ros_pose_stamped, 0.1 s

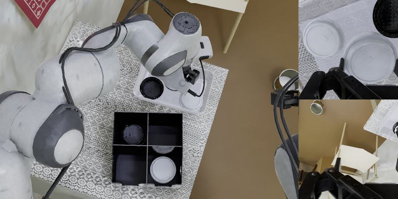R 351 -356 392, 48 0 -88, -3 100 -2, 88. L 542 -112 58, -1 0 -100, 63 78 0, 79. Camera 76 5 1221, 31 -2 -95, -5 -100 0
right_pose: {position: {x: 0.3506, y: -0.3556, z: 0.3920}, orientation: {x: -0.017, y: 0.969, z: -0.007, w: 0.247}}
right_gripper: {position: 0.0876}
left_pose: {position: {x: 0.5417, y: -0.1124, z: 0.0582}, orientation: {x: -0.335, y: -0.942, z: 0.000, w: 0.003}}
left_gripper: {position: 0.0788}

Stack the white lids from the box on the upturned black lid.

left_pose: {position: {x: 0.5459, y: -0.1152, z: 0.0524}, orientation: {x: -0.334, y: -0.942, z: 0.001, w: -0.001}}
left_gripper: {position: 0.0616}
